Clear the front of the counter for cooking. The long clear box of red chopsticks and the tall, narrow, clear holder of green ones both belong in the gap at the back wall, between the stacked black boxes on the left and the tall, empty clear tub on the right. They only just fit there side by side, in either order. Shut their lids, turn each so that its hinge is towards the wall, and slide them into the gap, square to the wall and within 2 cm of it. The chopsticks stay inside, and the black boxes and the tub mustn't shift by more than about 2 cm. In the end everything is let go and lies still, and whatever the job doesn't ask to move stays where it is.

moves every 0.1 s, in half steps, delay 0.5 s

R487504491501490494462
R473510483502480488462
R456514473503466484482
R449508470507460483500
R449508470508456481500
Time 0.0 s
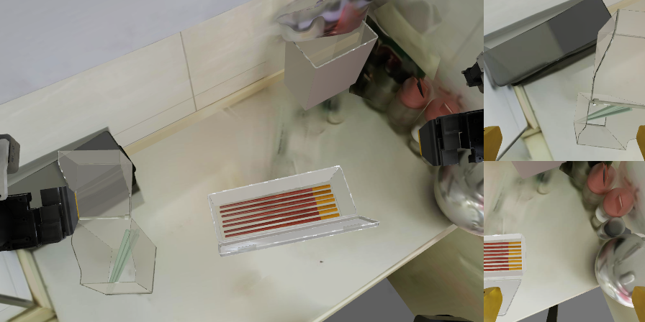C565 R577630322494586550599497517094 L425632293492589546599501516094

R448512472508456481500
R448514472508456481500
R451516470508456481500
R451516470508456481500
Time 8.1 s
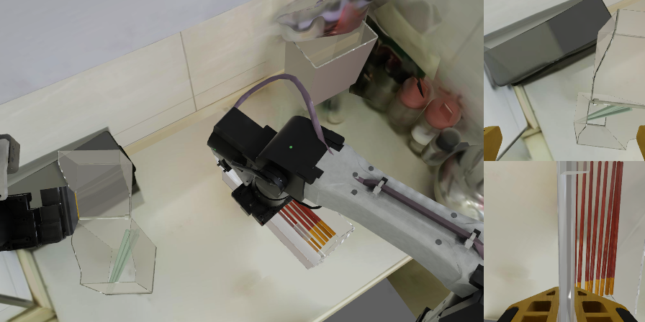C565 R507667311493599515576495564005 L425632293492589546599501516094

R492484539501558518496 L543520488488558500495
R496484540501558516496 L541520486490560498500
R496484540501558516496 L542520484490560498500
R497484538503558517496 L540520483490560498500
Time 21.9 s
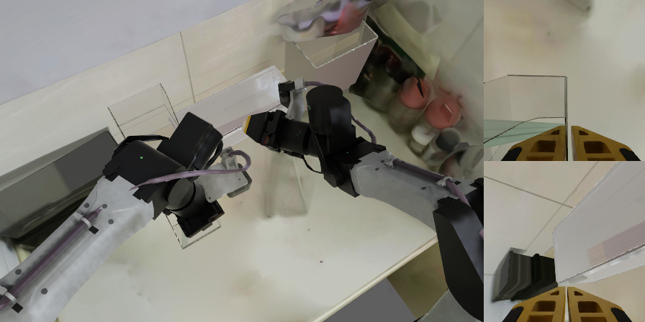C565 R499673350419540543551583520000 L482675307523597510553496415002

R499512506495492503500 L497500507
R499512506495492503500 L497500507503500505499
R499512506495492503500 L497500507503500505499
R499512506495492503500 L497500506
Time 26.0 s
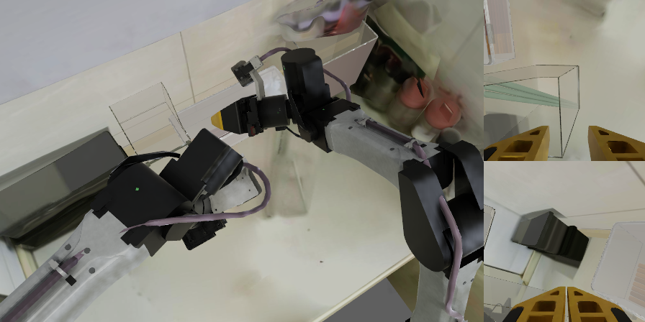C565 R483666349404528499521575563000 L482660304511594534550524417033

R432516471 L496528491505456495500
R433520477 L496534489507456495500
R434520483494504497500 L500542488511452496500
R440498482494504497500 L504548480515450497500
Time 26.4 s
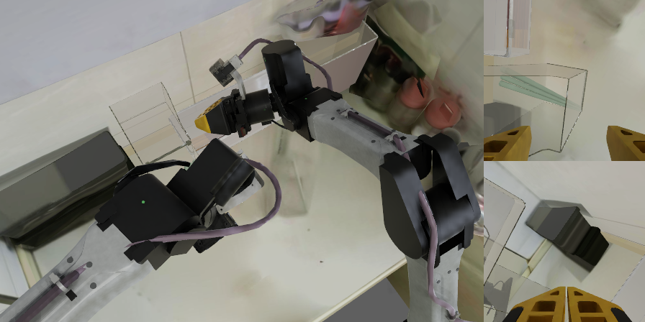C565 R476664346404523484503567574000 L484658305506590542563529428052

R452480476493504497500 L502546480517446495500
R467450481494502497500 L498546481522444494500
R478430486 L495546485524442492500
R485414485 L490548486526444493500
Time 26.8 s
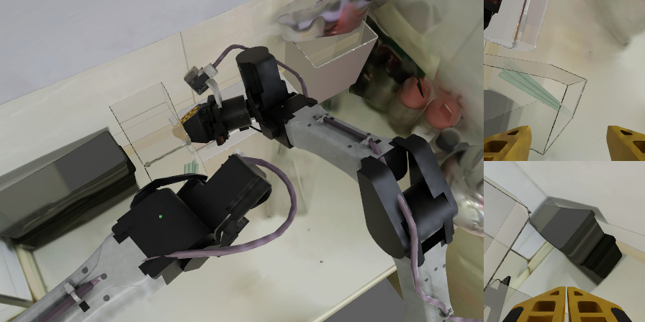C565 R465665343404521480498563578000 L486659304501587549578530444052

R487404483 L488550488528444493500
R490396476505500505500 L484552489530446492500
R493386472507500505500 L481554490532446490500
R499374461507498505500 L477558493534448490500
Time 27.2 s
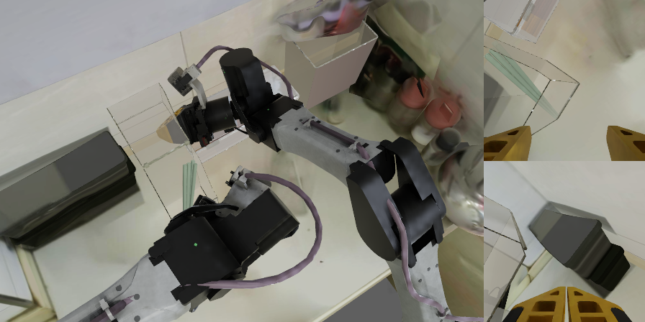C565 R459663341404522481500565576000 L490663300493582556589531466052

R503368454507498507500 L474558495536450491500
R512386439505498505500 L470562496538452491500
R520406428502498502500 L468560496540454491500
R528434416 L464560495540454491500
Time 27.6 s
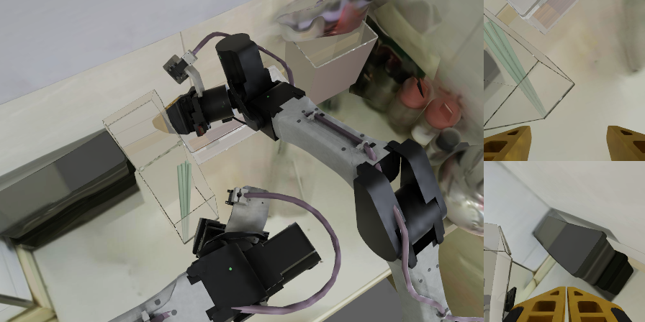C565 R459656343405524481502567575000 L491669298482575564595529492052

R536462409 L461560492540456491500
R535490413494498497500 L459560492541458490500
R532502417 L459560492543462490500
R542498441494498499500 L462552495539468489500
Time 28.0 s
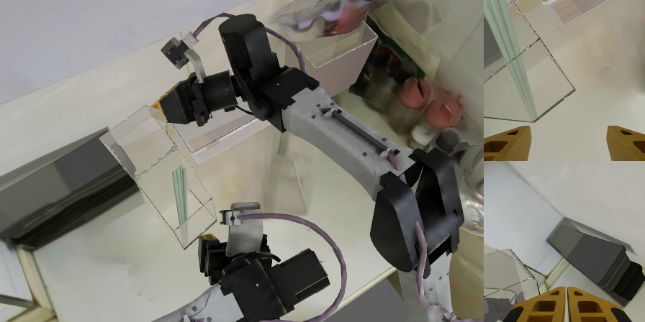C565 R461642339404523482501565576000 L490677297471565570595524517052

R552490461494496499500 L466542497532474492500
R563480480496496499540 L461524513522484494500
R574478488498498500540 L456514528515490499500
R578496488511506498540 L461508521507496503500
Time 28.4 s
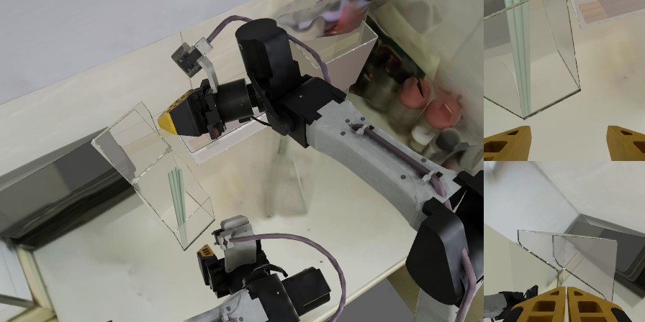C565 R467636329404522482500564577000 L488687296459554573590514540052

R575514482522512494531 L461500513502496509500
R578528476528514491522 L471496503500500510500
R581536481533518488507 L475494501500500508500
R576536486531518488500 L475496501501500506500
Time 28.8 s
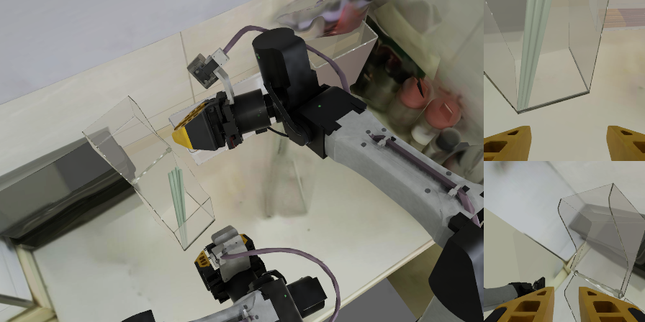C565 R474635325405523481501567575028 L485693297454547576586501552052

R576540486531518486500 L476496499501500506500
R578544485532518484500 L476496499501498506500
R576544484530518483500 L476494499501498506500
R578544486532518484500 L477494502
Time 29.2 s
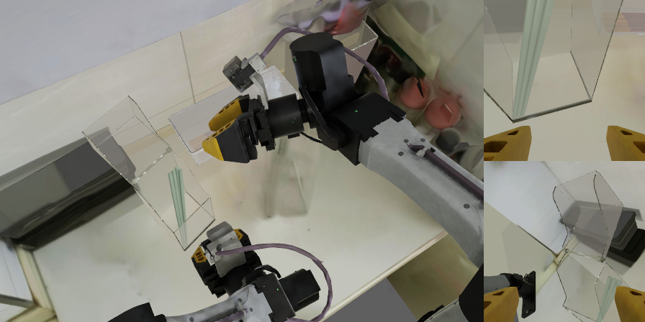C565 R486637324404526488507559580070 L484694299453546576585500553052

R580546485532518484500 L477494502
R576544486528518483500 L478494500
R576544486530518483500 L477494502
R576544486530516483500 L477494502
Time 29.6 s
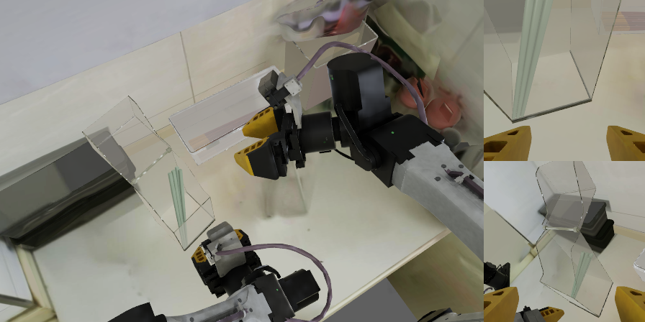C565 R499642323405533502518546587070 L484694299453546576585500552052

R572544485527514485500 L477494502
R561540487525512485500 L478494500
R551536487521510488500 L477494502
R543532488516510489500 L480494500
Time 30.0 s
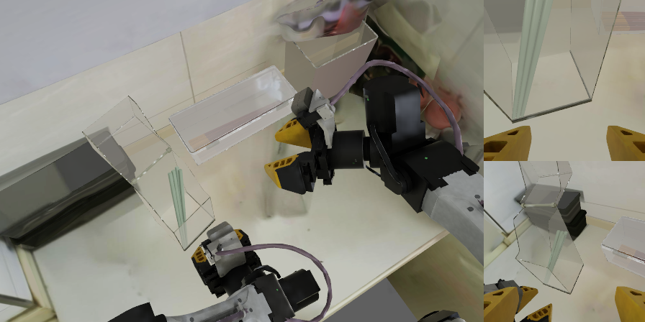C565 R511647323409537517529530591070 L484694299453546576585500552052

R535528486512508490500 L482494501
R529526485510506492500 L482494499
R521524488505504493500 L482494499
R517526487503504494500 L482494499
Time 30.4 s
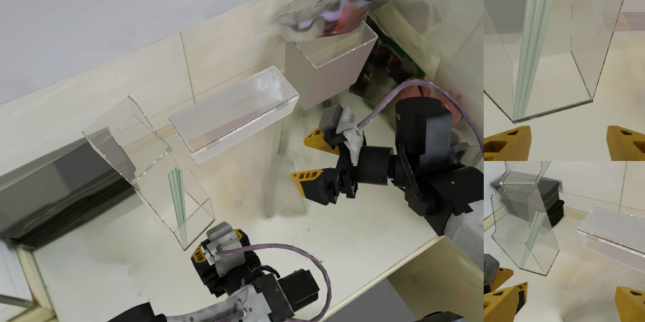C565 R522651322413540529537515592070 L483694299453545576585501552052

R517526487503504494500 L482494501
R521526486503506494500 L482494501
R521524486503506494500 L487492502
R519522487503504494500 L490490500
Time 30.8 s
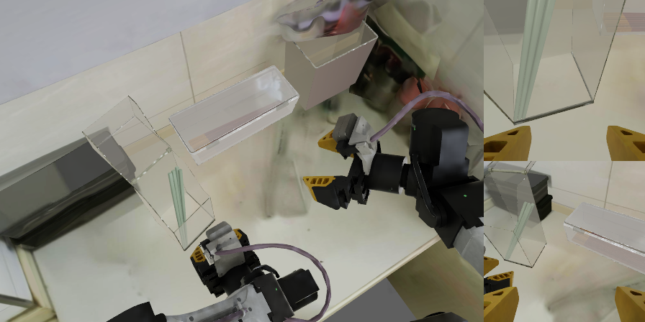C565 R527653322416540535541506591070 L483694299453545576585501553052

R512520488 L492490500
R509520487 L492490500
R505520485 L492490500
R505520485 L492490500
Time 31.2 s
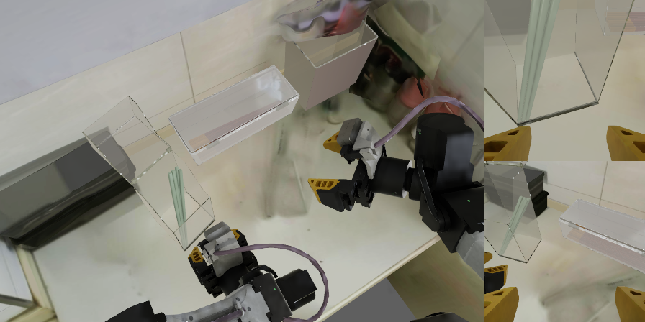C565 R529654322417541538542502591070 L482695299452545575585502553052

R505520485494502499500 L492492500
R505522485494504499500 L492492500
R505522485494502499500 L494496501
R503520484494502499500 L494498499
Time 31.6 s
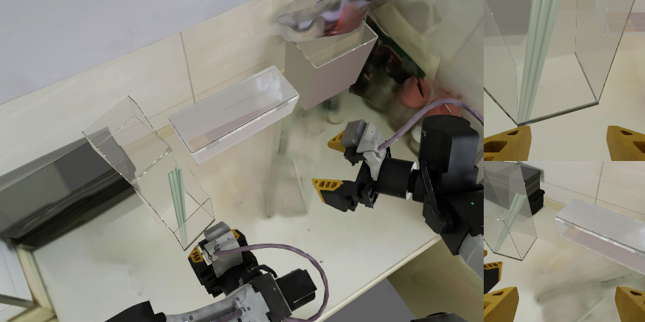C565 R531654322418541540543499590070 L482695299452545576585502553052

R503518486494502499500 L496498499
R503518486494502499500 L496498499
R503518486494502499500 L496498499
R503518486494502499500 L496498499
